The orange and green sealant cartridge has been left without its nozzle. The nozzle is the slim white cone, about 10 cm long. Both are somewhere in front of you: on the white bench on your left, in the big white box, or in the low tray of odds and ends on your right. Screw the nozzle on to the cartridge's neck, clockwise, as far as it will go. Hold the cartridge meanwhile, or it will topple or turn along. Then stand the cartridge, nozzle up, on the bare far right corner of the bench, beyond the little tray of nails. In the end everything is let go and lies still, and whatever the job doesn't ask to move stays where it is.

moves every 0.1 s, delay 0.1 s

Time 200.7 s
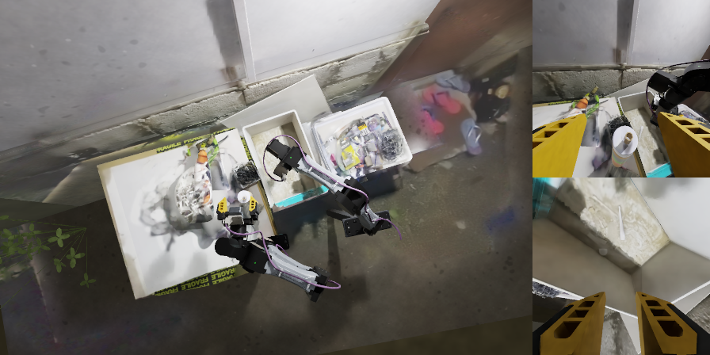C588 R523832288505597525410493542033 L475770242499521598599490503087

R492572499502492495500 L512506496509508510500
R496579499501495496500 L511505498507507508500
R495580498501497497500 L509505499505506507500
R493572498501497499500 L508504499504505506500
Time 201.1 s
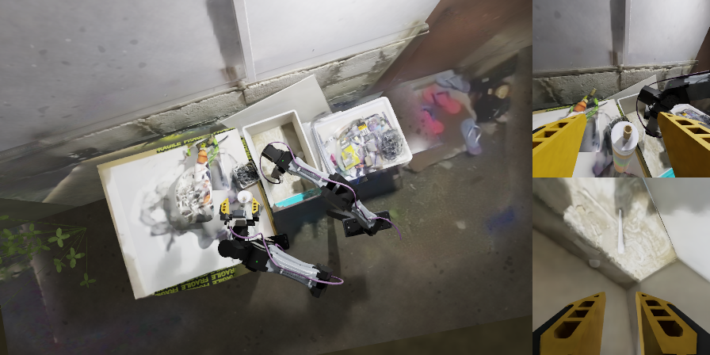C588 R520854287506596526406496535033 L476775241501516599600496499087

R493565497 L507503499504505505500
R495549497 L506501499503504504500
R498536496 L506500499503504504500
R499521496 L506497499503504504500
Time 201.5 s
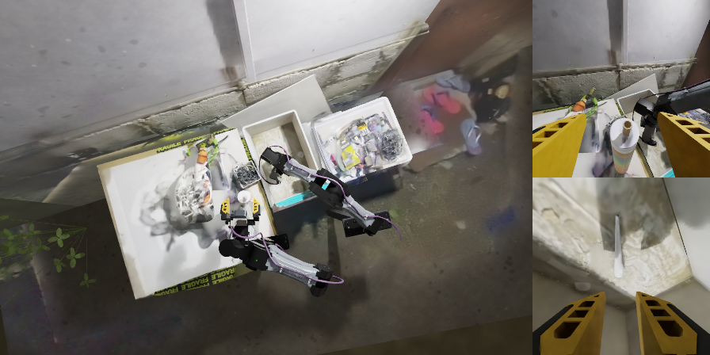C588 R518873288505596527406495534033 L477777241502515599600497498087

R500512496 L506497499503503503500
R502509494499498497500 L506496499503503503500
R504510493499498496500 L506496499502503503500
R505510493498498495500 L505497499502503502500
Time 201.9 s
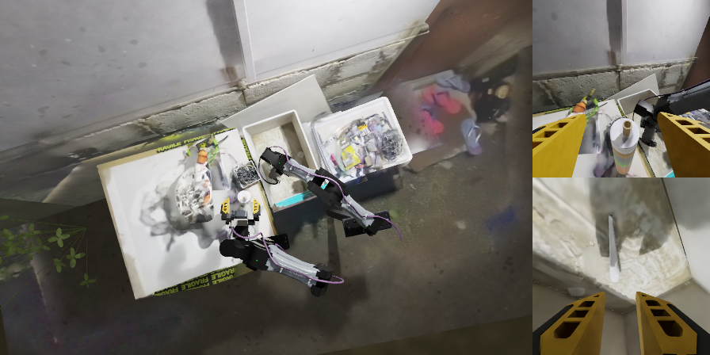C588 R517874288503596528406493534033 L477777241502514599600499498087

R505509494498499496500 L504498499502503501500
R504505496499499497500 L504498500
R502500499 L503499500
R501497500
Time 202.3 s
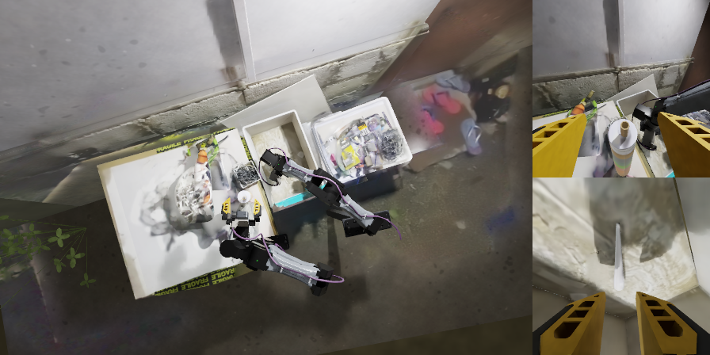C588 R518878287505596527406496533033 L478777241504512599600500496087

R501497500
R500497500
R500497500
R500498500
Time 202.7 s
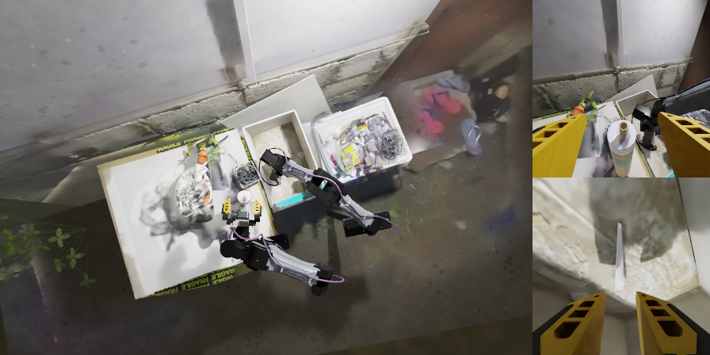C588 R518877287506596527406497533033 L478777241505512599600500495087

hold
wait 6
R500500500 L499504501
R500502500500501499500 L499509501
R500507501 L498519503
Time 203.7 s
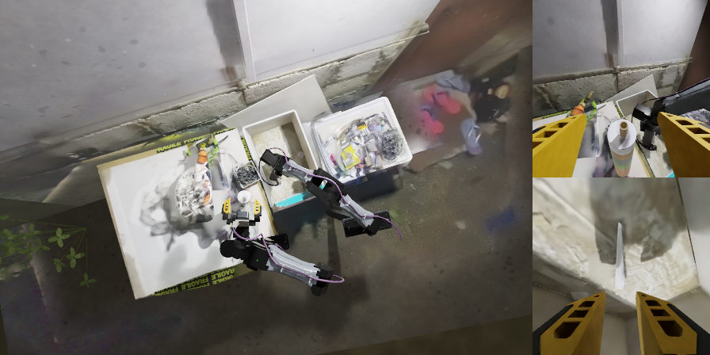C588 R519877286506596527406497533033 L478777241505512599600500495087

R501512502499503498500 L498525504
R502518502499503497494 L498528505
R505522500499504496494 L496525505500498503500
R508521498498504496500 L495518505501498504500
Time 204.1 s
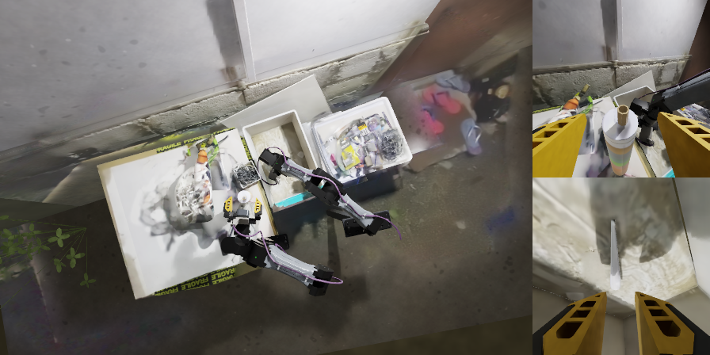C588 R517879288507596528406497533029 L479788242507513599600497493087

R507518499499504497500 L495513504501498504484
R505515501499504498500 L495510504501498504484
R504513501500504499500 L495509503500498503492
R505513501500504499500 L495508503
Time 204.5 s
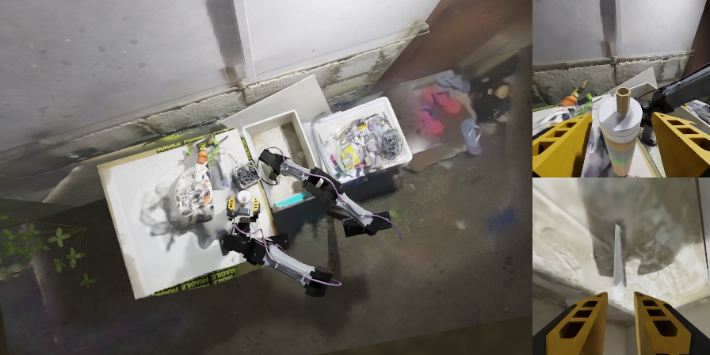C588 R518882287510596527406500533028 L479793243507512599600500493072

R506512501500504499500 L495505503
R505512501500504499500 L496506503
R504513502500503500500 L496507503
R504513503500503500500 L496509502
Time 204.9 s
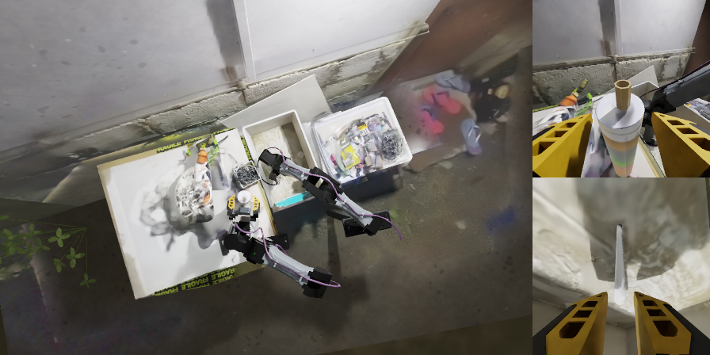C588 R519884287511596526406501534028 L478795243507512599600502493072

R503511503500503500500 L496506502
R503511504500503500500 L496504502
R502510504500503501500 L496503502
R503509504500503501500 L496503502
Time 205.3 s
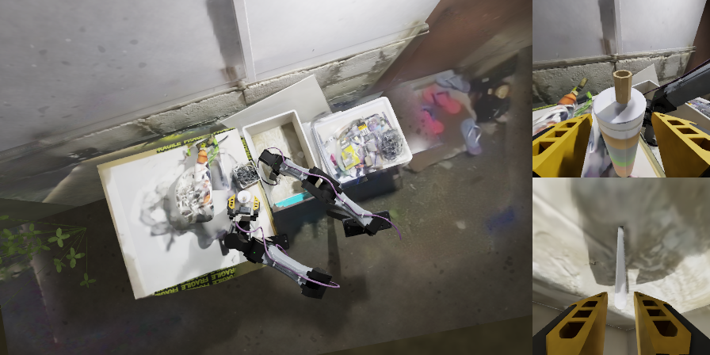C588 R519885287511596526406502534028 L478797243507512599600502493072

R503509503500503501500 L496502501
R503509503500503501500 L496501501
R503509503500503500500 L497501501
R503509503500503500500 L497501501
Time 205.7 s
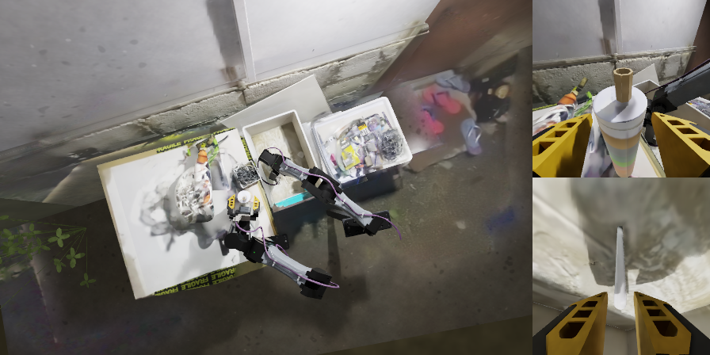C588 R519885287511596526406502534028 L478798244507512599600502493072

R502507502 L497501501
R501504502 L498501501
R499500503
R498500503
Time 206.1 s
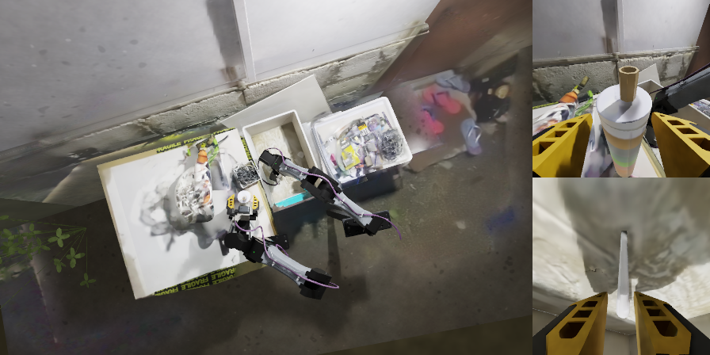C588 R520887287512596525406503535028 L477798244505513599600501494072

R498500503
R499500502
hold
hold
